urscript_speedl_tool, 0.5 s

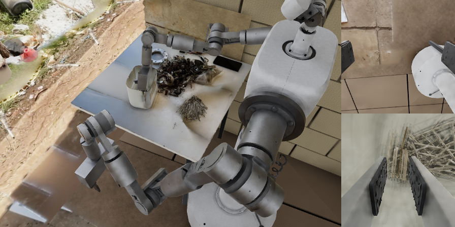R -139 1049 971, -11 97 -23, 11 25 96, 22. L -256 992 481, 1 100 1, 48 -2 88, 94. Camera 1096, 0 78 63, 100 0 0

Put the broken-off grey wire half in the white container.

speedl(in_tool([0.009, -0.048, -0.138, -0.06, 0.11, -0.67]), a=5) # right
rq_move(199) # right
speedl(in_tool([0.000, 0.000, 0.000, 0.00, 0.00, 0.00]), a=5) # left
rq_move(0) # left
